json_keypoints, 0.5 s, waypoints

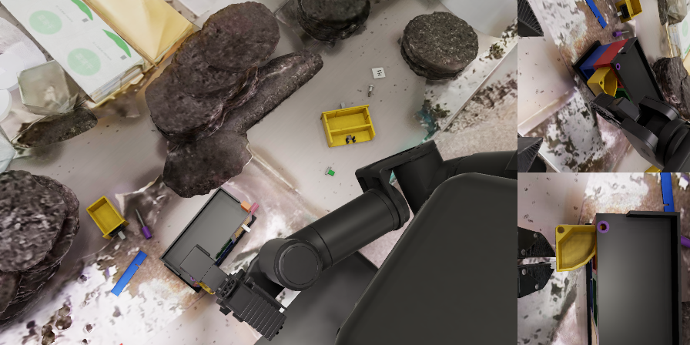R 241 85 92, 26 4 -96, 12 -99 -1, 8. L 158 196 130, 62 -49 -62, -62 -79 0, 108. Camera 178 68 946, 22 -23 -95, -72 -69 0
{"right": {"points": [209.7, 80.2, 207.8, 239.3, 98.9, 92.2, 242.5, 70.9, 91.9]}, "left": {"points": [83.3, 254.4, 203.6, 118.3, 145.7, 129.8, 197.2, 246.5, 129.7]}}

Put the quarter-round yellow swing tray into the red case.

{"right": {"points": [219.6, 82.4, 209.4, 247.2, 99.7, 93.1, 250.1, 73.1, 92.9]}, "left": {"points": [83.5, 254.6, 203.5, 118.5, 145.9, 129.7, 197.3, 246.4, 129.6]}}
